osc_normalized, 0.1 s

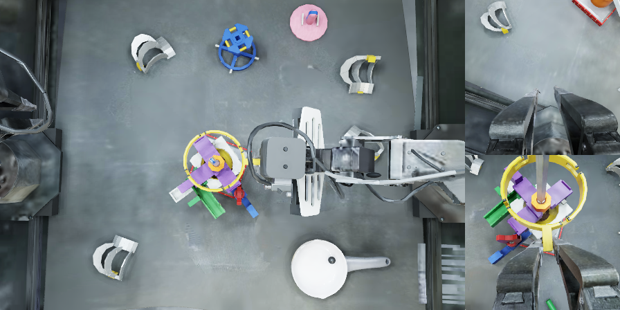R 15 -35 192, 2 71 -70, 100 -2 1, 10. L 81 305 242, 18 -41 -89, -92 -39 -1, 15. Camera -4 6 721, 6 0 -100, 0 -100 0

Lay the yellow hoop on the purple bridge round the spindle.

[-0.005, -0.001, -0.014, 0.000, 0.000, 0.000, 1.00, -0.001, -0.001, 0.003, 0.000, 0.000, 0.000, 0.49]
